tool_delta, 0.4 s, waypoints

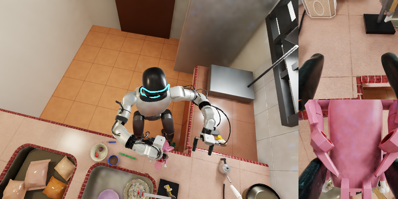R 61 883 72, 32 95 -1, 90 -30 -32, 62. L 299 880 92, -23 45 -86, -97 -2 25, 72. Camera 1127, 0 90 43, 100 0 0

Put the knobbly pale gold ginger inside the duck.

R490475512485505554458 L500500500500500500501
